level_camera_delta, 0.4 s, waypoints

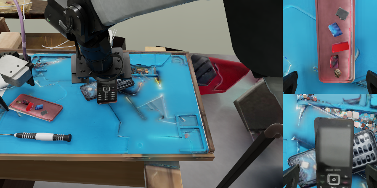R -89 384 395, -4 92 39, 99 -1 12, 81. L -298 397 350, 31 94 -14, -34 -3 -94, 85. Camera 429, 1 75 66, 100 -2 0

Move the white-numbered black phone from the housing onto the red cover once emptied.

R505519499500500499499 L498514493500497499499
